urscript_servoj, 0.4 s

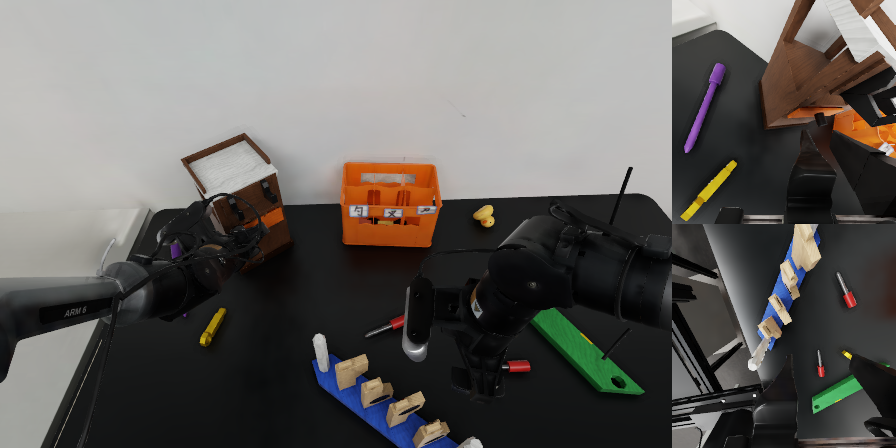R joints 44 87 -55 2 58 -36, 196 -106 159, -2 7 -100, 98 -22 -3, 68. L joints -16 98 -41 -42 -17 -7, 410 219 141, 76 -4 -64, 33 -84 44, 28. Camera 27 36 628, 65 3 -76, -1 -100 -4
servoj([0.7662, 1.5244, -0.9661, 0.0295, 1.0161, -0.6333]) # right
rq_move(82) # right
servoj([-0.2782, 1.7158, -0.7120, -0.7379, -0.2978, -0.1156]) # left
rq_move(184) # left

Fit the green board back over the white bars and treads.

servoj([0.5003, 1.5205, -0.8687, 0.0896, 0.8779, -0.7193]) # right
rq_move(81) # right
servoj([-0.2388, 1.6438, -0.6990, -0.7715, -0.1031, 0.1680]) # left
rq_move(182) # left
